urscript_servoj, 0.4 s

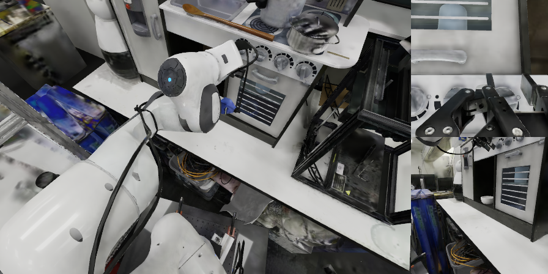R joints -34 -36 35 -144 1 171 21, 567 15 440, 84 -24 -49, 28 96 0, 38. Camera 30 -37 857, 50 14 -86, 26 -97 0
servoj([-0.5862, -0.6317, 0.6086, -2.5199, 0.0219, 2.9894, 0.3651])
rq_move(146)

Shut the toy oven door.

servoj([-0.4929, -0.7208, 0.5269, -2.5549, 0.0504, 2.8911, 0.3283])
rq_move(1)
